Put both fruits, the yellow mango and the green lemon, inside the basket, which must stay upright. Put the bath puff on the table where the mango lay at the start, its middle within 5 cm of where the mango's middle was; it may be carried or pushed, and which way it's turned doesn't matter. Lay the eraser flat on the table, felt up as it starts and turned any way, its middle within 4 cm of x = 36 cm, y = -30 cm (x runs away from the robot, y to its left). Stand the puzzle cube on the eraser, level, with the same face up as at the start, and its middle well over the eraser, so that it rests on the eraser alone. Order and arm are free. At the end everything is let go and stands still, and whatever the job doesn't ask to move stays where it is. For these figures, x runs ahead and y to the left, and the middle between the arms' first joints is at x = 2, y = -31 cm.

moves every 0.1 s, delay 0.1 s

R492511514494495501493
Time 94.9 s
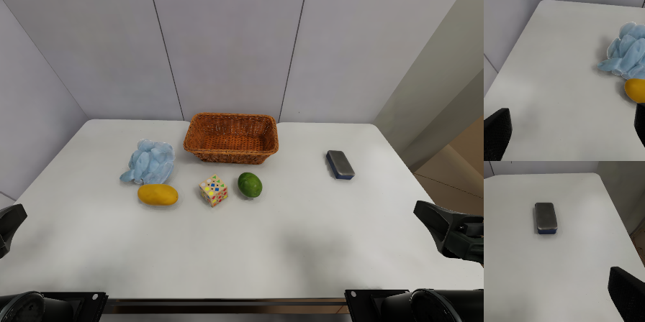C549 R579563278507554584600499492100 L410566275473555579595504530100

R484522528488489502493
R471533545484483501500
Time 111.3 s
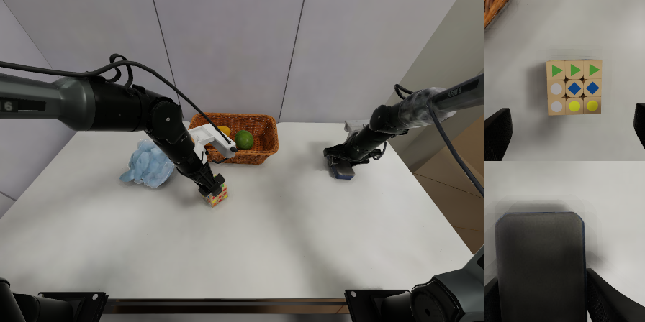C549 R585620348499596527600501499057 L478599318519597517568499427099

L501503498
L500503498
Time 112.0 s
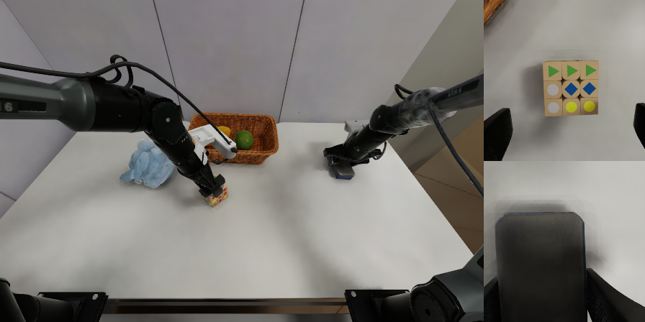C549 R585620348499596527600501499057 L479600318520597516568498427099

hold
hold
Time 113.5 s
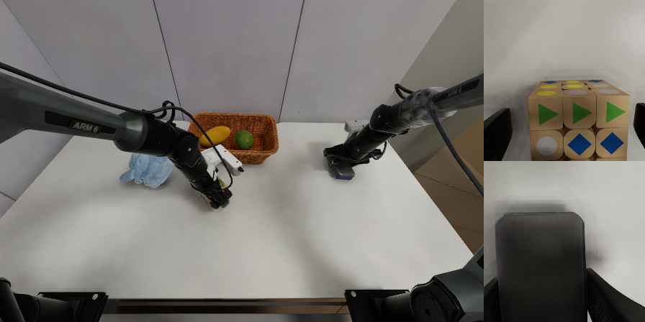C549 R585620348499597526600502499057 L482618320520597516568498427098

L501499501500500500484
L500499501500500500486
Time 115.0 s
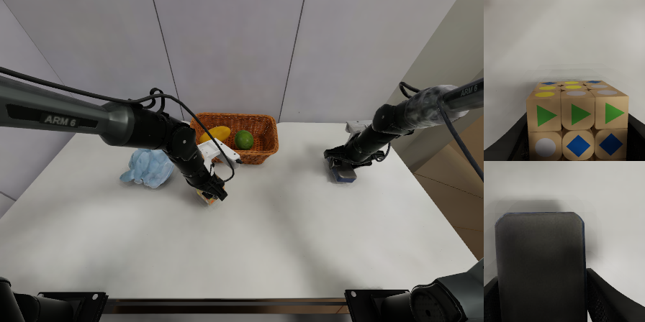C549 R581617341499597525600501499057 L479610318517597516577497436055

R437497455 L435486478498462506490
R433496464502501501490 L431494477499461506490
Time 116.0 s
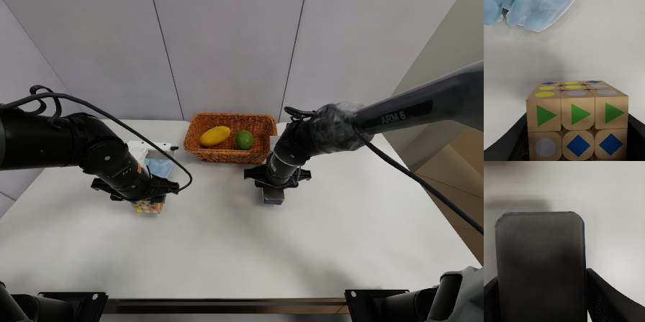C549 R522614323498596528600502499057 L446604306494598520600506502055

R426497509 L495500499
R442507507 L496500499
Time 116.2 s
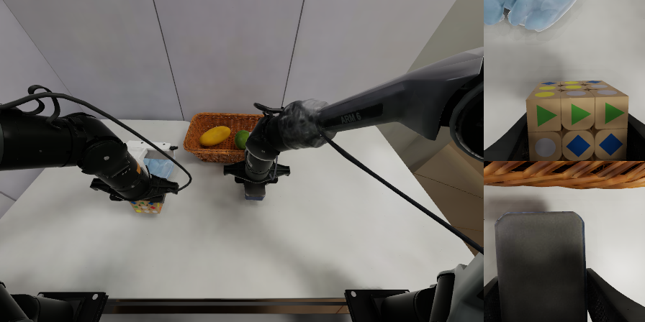C549 R509613326498596528600502500057 L446604305494598520600506503055

R459517506 L497500500
R481520503
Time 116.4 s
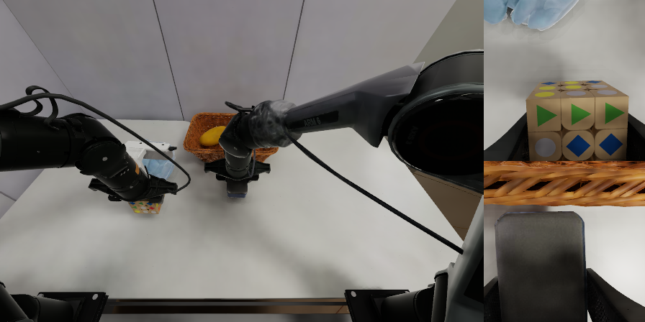C549 R498614327497596528600503501057 L445604305494598520600506503055

R493519500
R499510499
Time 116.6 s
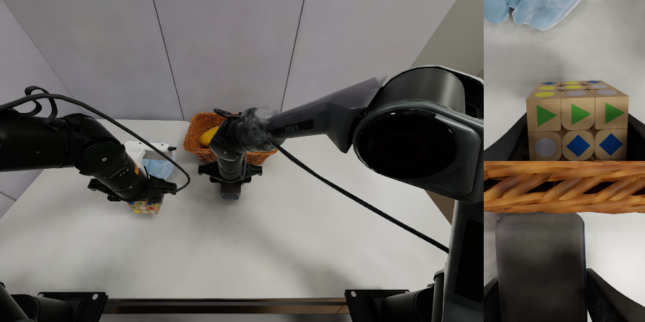C549 R496618328499596527600502500057 L445604305493598520600506503055

R499504500
R499500500
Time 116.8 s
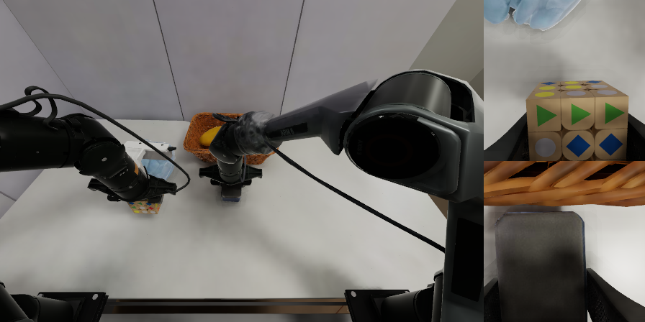C549 R496620327500597526600501499057 L445604305493598520600506503055

hold
R499500500501501501535
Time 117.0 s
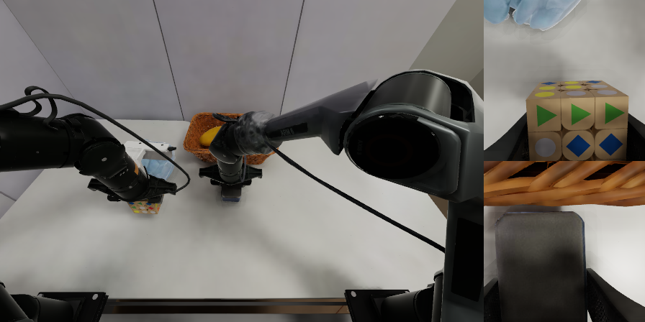C549 R496620327500597526600501499057 L445604305493598520600506503055

R499500500500500501535
R500482495500501501530
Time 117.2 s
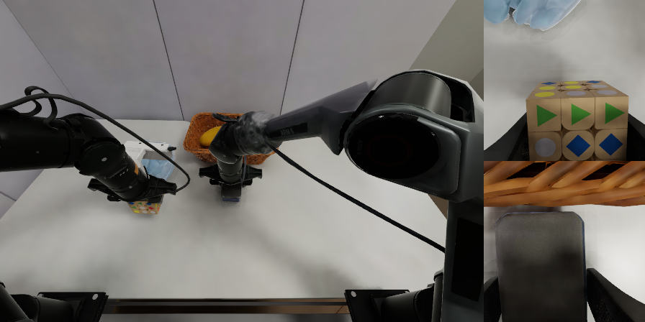C549 R496620327500597526600501498071 L445604305493598520600506503055

R502464489500501500510
R528455485500508500500
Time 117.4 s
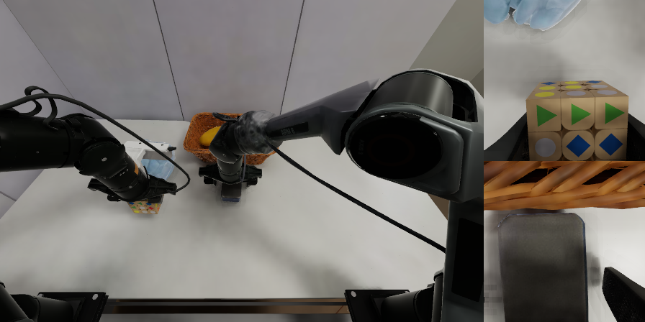C549 R496619328499596526600501498090 L445604305493598520600506503055

R553456481499515499500
R573464480499520498500 L516498507
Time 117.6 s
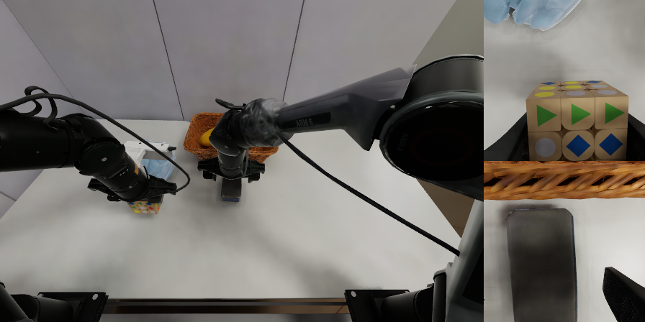C549 R499610325498596528600503495090 L445604305493598520600506503055

R583470482499523497500 L532497514
R585471484500523497500 L553496524
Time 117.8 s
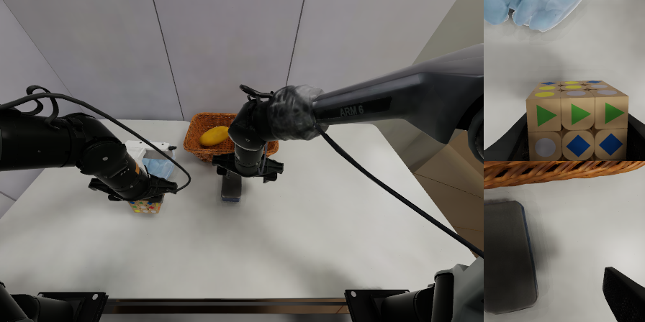C549 R510604322502596527599502484090 L447604306493598521600506503055

R584471485501523497500 L566495529
R583471484502522497500 L571496530
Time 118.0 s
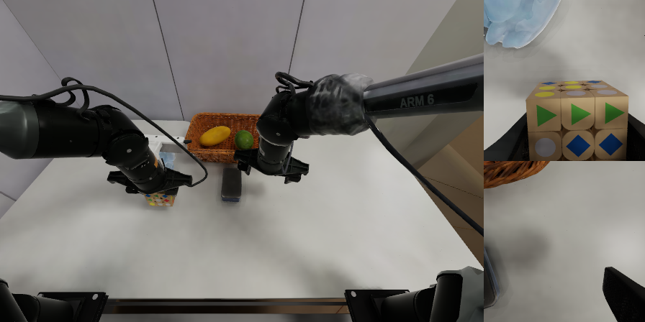C549 R523598320506596527596502472090 L456603311494597522600505503055

R583471483502522497500 L572496529
R584471482502522497500 L571499528499501501490
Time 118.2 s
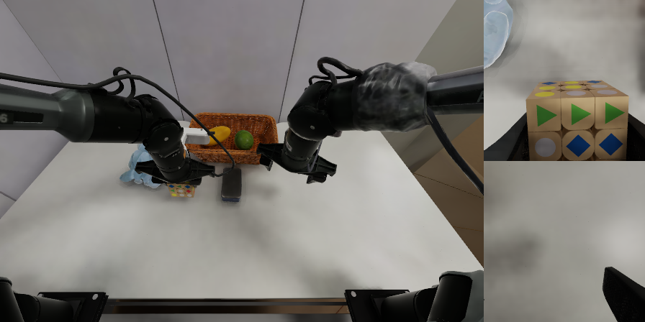C549 R535593318510595528592502460090 L468602317495597522600505503055

R584471482502522498500 L572500528
R575475483502519498500 L559509521
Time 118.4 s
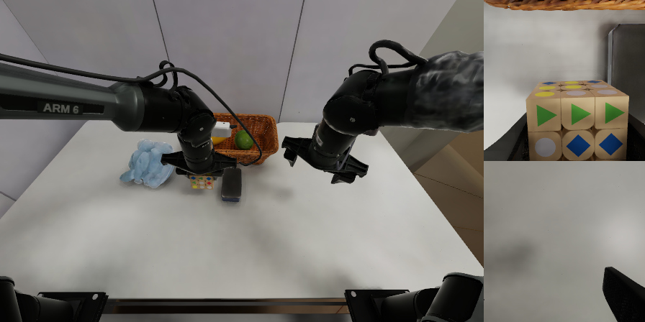C549 R548588316514595528586502449090 L480602323495597522600505503055

R566478484502516497500 L547517514
R541487487500510498500 L526521505
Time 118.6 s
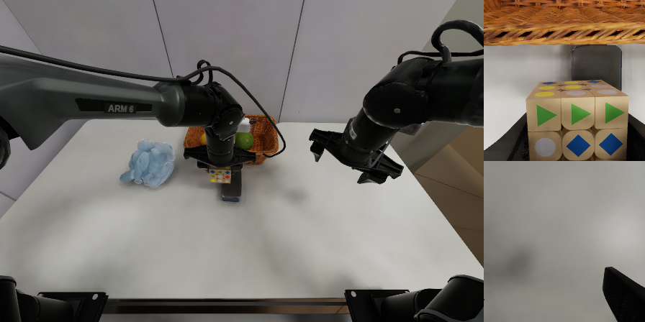C549 R560584315518594529579504439090 L489603327495597523600505502055

R522495491499504498500 L513520500
R509500494 L505516497
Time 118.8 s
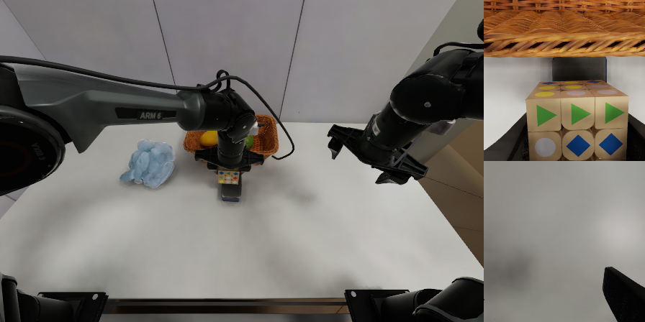C549 R566581314520594529575504434090 L493607328494597522600506502055

R505501495 L505512498
R504501495 L505508498
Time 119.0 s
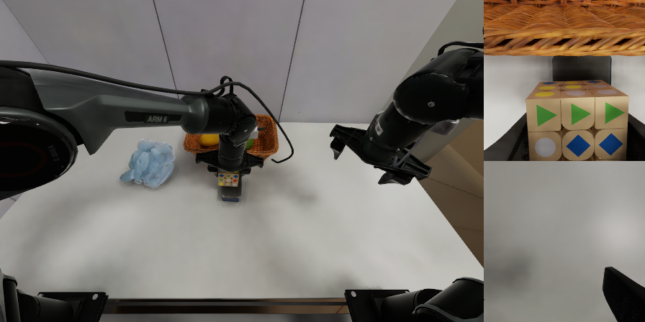C549 R567581313520594528575503434090 L493608328493598521600507503055

R504501495 L504506498
R503501496 L504505497
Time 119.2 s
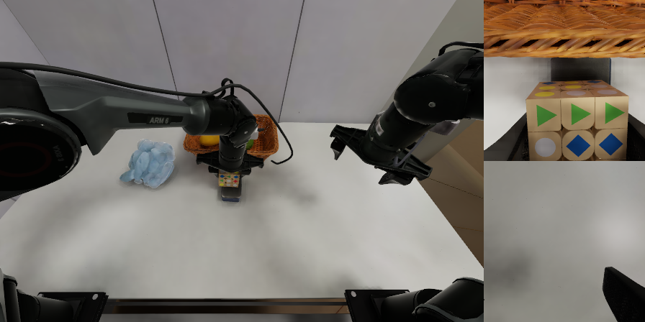C549 R567581313521594528575503434090 L493609328493598521600506503055

R502501497 L503504497
L504504497
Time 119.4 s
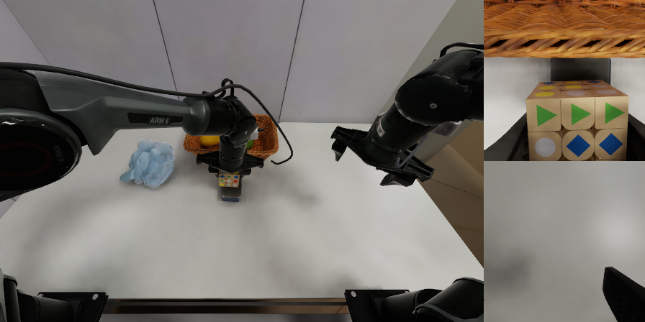C549 R568581312521594527575502434090 L493609328493598521600506503055

L503504497
L503503498
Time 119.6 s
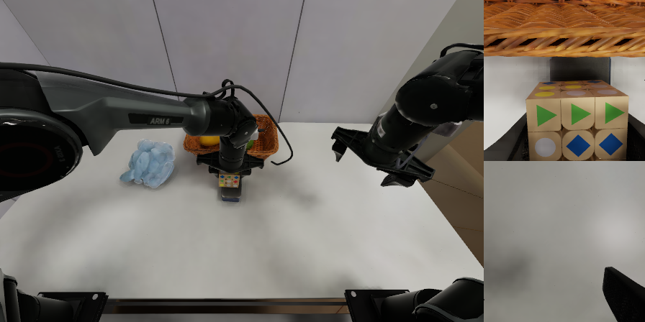C549 R568581312521594527575502434090 L493610328493598521600506503055

L502502499
hold
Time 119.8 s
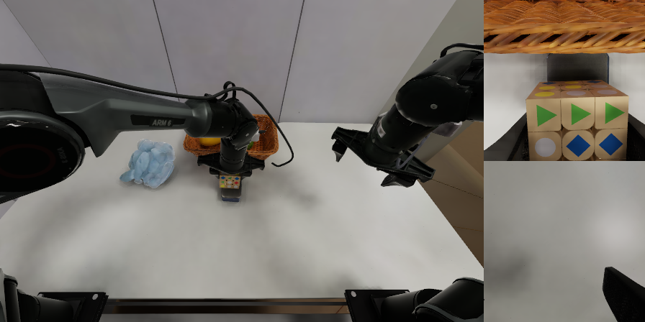C549 R568581312521594527575502434090 L494610328493598521600507503055

hold
hold
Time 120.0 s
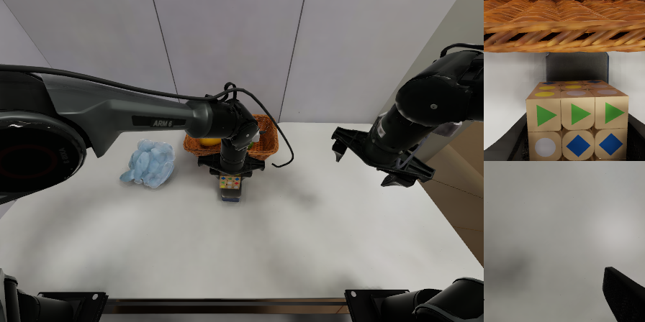C549 R568581312521594527575502434090 L494610328493598520600507502055

hold
L500500500500500499536
L500500500500500499536
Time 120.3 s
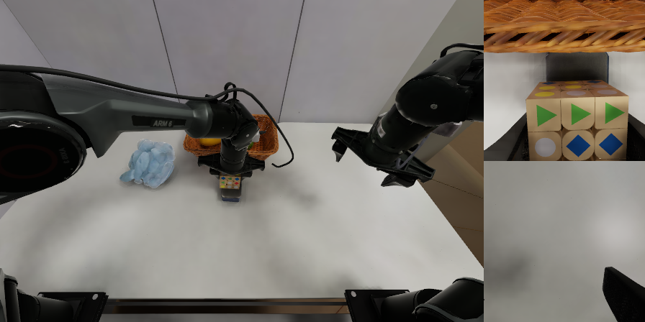C549 R568581312521594527575502434090 L494610328493598521600507502058

L501483496500500500529
L502466492500500500509
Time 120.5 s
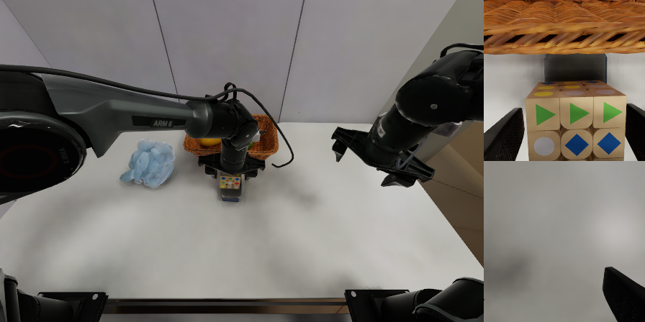C549 R568581312521594527575502434090 L494610328494598521600506502084

L490446496501497499481
L478434502501493497481
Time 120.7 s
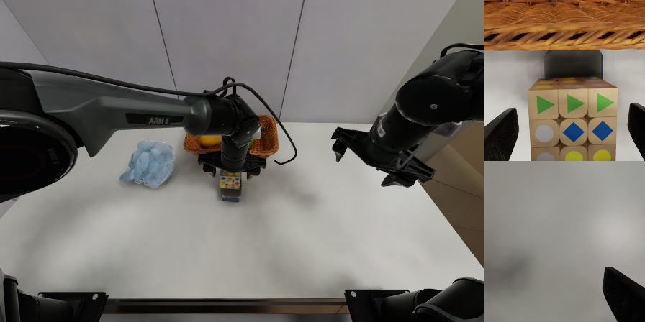C549 R568581312521594527575502434090 L494606327494597522600506502085

L459442514500491496490
L443454525499489497500
